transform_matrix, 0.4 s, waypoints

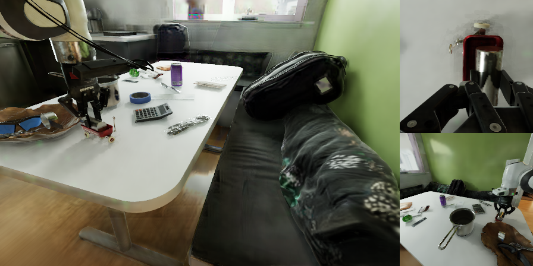R 453 57 60, 0 1 -100, -98 -20 0, 32. Camera 266 -514 324, 66 56 -50, 65 -76 3
matrix: 0.199 -0.980 -0.001 0.453 -0.980 -0.199 0.012 0.057 -0.012 -0.001 -1.000 0.060; gripper: 0.032

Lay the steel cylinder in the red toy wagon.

matrix: 0.191 -0.982 0.000 0.458 -0.982 -0.191 0.001 0.055 -0.001 -0.001 -1.000 0.056; gripper: 0.042
